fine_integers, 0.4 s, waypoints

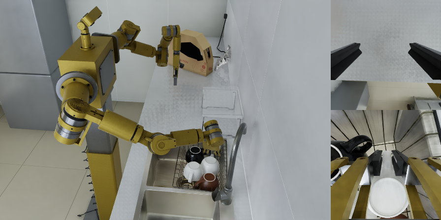R 595 -90 -34, 11 44 -89, 98 -21 1, 19. L 347 500 89, -1 3 -100, 1 -100 -3, 91. Camera 465 -1313 1093, -9 82 -56, 99 10 0
59542,-8975,-3350,-21832,-17596,-5355,1934,34684,49985,8859,-31112,-178,122,9100

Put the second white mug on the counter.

59578,-8969,-1147,-21837,-17590,-5354,0,34690,49970,8858,-31125,-181,109,9100
